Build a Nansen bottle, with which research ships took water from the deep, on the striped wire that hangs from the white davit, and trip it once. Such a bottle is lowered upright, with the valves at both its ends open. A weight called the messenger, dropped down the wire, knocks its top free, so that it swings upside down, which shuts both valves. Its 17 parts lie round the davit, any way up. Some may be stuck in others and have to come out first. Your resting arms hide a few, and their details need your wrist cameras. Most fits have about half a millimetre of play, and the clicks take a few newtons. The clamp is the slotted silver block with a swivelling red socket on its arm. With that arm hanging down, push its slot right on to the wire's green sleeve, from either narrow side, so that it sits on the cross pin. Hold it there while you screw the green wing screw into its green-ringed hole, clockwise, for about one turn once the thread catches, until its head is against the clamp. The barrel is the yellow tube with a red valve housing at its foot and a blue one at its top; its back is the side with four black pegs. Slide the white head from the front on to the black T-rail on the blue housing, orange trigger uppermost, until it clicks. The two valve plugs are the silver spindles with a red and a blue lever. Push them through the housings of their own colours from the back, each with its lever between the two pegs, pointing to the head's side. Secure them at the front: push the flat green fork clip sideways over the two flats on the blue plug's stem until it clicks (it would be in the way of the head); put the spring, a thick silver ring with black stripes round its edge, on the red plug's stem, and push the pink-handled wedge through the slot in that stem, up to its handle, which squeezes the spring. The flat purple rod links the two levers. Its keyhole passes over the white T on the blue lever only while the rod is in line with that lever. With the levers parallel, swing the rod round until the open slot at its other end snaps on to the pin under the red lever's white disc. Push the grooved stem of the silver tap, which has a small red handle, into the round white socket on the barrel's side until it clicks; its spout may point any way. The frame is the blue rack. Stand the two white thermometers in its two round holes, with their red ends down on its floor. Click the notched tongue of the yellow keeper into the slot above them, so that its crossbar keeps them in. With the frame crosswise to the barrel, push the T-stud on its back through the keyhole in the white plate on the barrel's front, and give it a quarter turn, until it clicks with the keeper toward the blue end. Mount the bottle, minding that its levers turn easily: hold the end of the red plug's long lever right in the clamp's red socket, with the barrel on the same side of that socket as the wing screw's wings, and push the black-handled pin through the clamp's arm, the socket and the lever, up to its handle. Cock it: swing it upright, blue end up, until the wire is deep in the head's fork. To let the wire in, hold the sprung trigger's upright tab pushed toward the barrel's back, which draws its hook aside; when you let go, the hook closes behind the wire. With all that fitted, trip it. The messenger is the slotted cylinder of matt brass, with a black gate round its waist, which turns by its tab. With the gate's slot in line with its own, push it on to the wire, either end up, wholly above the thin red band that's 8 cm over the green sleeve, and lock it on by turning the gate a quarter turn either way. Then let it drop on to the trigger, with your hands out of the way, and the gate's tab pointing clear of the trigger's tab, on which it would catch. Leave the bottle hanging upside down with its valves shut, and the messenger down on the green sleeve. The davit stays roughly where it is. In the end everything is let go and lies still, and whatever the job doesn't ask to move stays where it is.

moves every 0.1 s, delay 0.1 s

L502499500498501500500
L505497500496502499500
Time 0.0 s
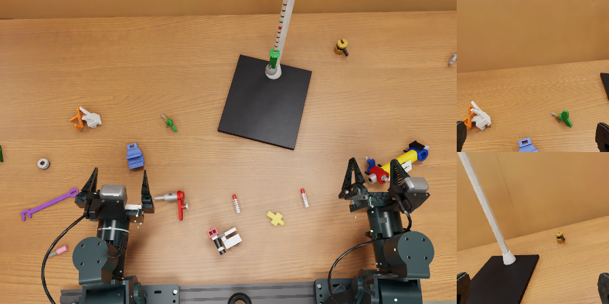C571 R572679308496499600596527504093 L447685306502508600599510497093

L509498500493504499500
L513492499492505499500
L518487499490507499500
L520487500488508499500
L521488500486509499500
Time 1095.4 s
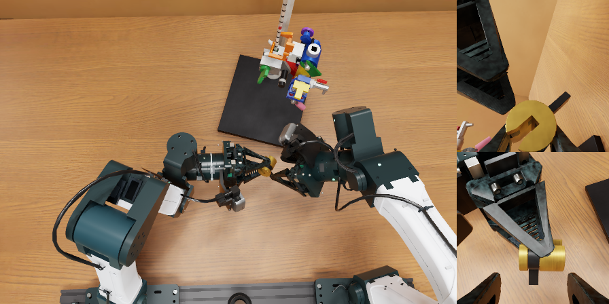C571 R526690308429568518545523586050 L524696311600506505495597476028

R497512506
R498511505499501497500
R498510505500502497500
R499509506500502498500
R501508505500502498500
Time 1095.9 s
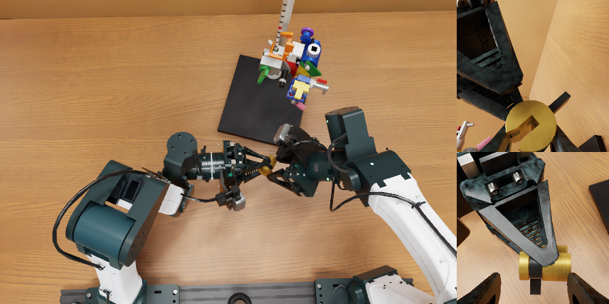C571 R524692309429568518545524586050 L524696312600506505495597476028

R502507505
R502507504
R501507504
R502507504
R502507504
R502507504
R502507504
R502507504
R502507504
R502507503
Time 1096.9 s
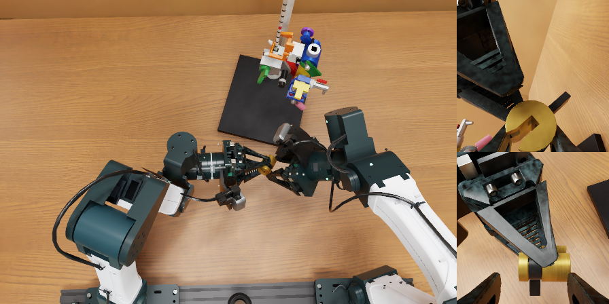C571 R524693309429568519545523586050 L524696312600507506495597475028

R502506502
R502505502 L501499499
R502505502 L501499499
R502505502 L500499499
R502505502
R502505502
R502504501 L501498499
R501503501 L501498498
R501503501 L501498498
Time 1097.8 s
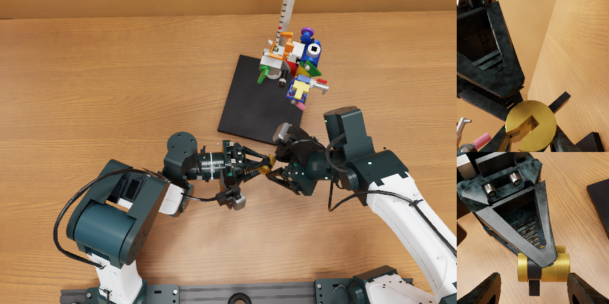C571 R524693309429568518545523586050 L524697312600507506495597475028

R504503502499500498512 L501497498
R505503503498500498512 L501497498
R504500504499499499506
R501494506
R498491506503498502500
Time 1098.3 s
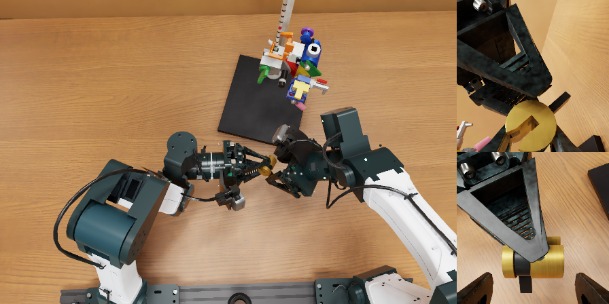C571 R525697309432572515547526585061 L524696312600506504495597476028

R496490506504498502500
R496489506504498503500
R497488506504499503500
R497487506504499503500
R498487506504499503500
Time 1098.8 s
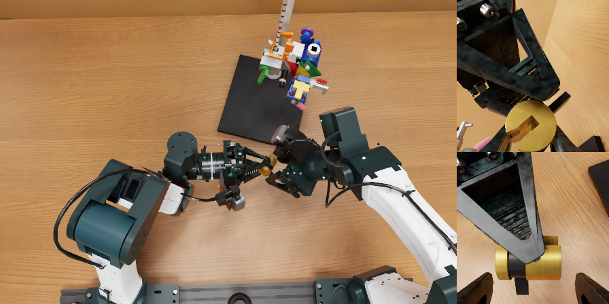C571 R525698309433572515547526585061 L524696312600506504495597476028

R498487506504499503500
R497487505504499503500
R497487505504499503500
R498487506504499503500
R498487505504499503500
R498487505504499503500
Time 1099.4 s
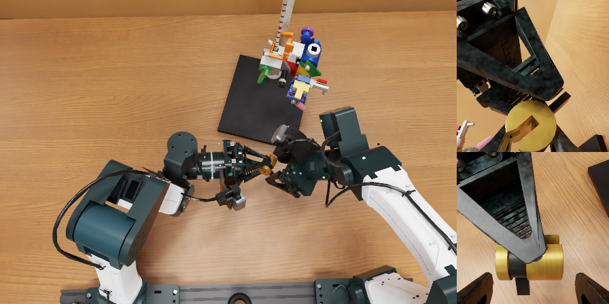C571 R525698309433572515547526585061 L524696312600506505495597476028

R497487505504499503500
R497487505504499503500
R498487505504499503500
R498487505504499503500
R498487505504499503500
R497487505504499503500
R498487505504499503500
R497488505504499503500
R497488505504498503500
R497488504504498503500
R497488504503498503500
R497488504503498503500
R497488504503498503500
R497488503503498503500
R497488503503498503500
R497489503503499503500
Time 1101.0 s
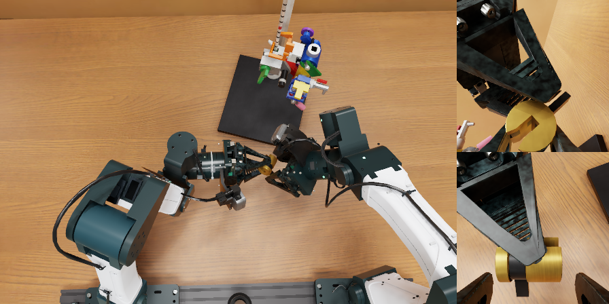C571 R525698310432572516546525585061 L524696312600506505495597476028

R497489503503499503500
R497488502503499503500
R497486502503499503500
R497486502503499503500
R498487502503499503500
R497486502503499503500
R497486502503499503500
R497486502503499503500
R498486502503499503500
R498486502503499503500
R498488502503499503500
R498490501502499502500
R499491501502499502500
